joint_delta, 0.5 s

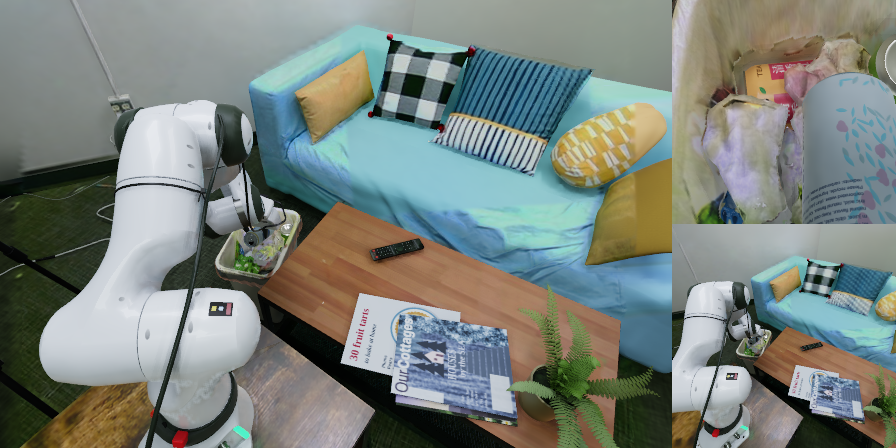R joints 43 57 -3 -105 -16 174 79, 463 416 -44, 16 7 -99, 38 -92 0, 57. Camera -26 -309 887, 55 42 -73, 60 -80 -1

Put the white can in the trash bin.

R500511500507499504499498
